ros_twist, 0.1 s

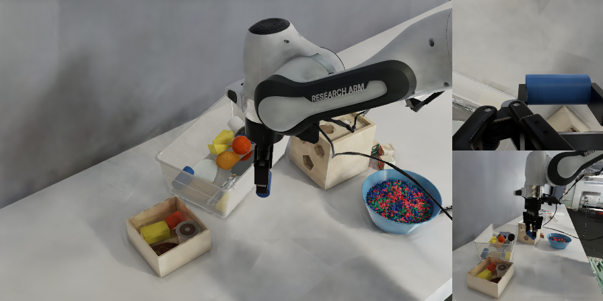R 472 152 173, -2 1 -100, -71 70 2, 58. Camera -175 748 993, 60 -47 -65, -61 -79 0

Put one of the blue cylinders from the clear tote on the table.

twist: {linear: {x: -0.061, y: 0.015, z: -0.043}, angular: {x: 0.00, y: 0.00, z: 0.00}}
gripper: {position: 0.017}
